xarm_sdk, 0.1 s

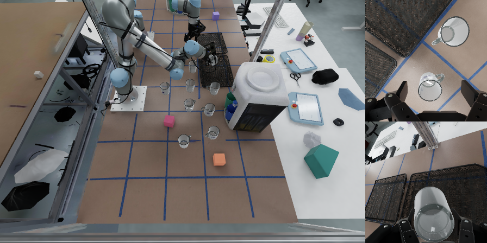R 624 -160 202, 50 51 -70, 19 -85 -48, 61. L 492 37 186, -4 -4 -100, -75 -66 6, 87. Camera 432 -1123 1004, -2 48 -88, 100 0 -2
right.set_servo_cartesian([624.1, -159.6, 202.5, -145.4, -31.6, -7.4])
right.set_gripper_position(587)
left.set_servo_cartesian([491.8, 37.1, 185.6, 176.7, -0.2, -48.4])
left.set_gripper_position(845)

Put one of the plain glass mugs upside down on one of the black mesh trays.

right.set_servo_cartesian([644.7, -166.3, 192.4, -149.6, -26.0, -7.9])
right.set_gripper_position(203)
left.set_servo_cartesian([480.6, 50.1, 168.6, 179.8, 0.2, -49.5])
left.set_gripper_position(850)
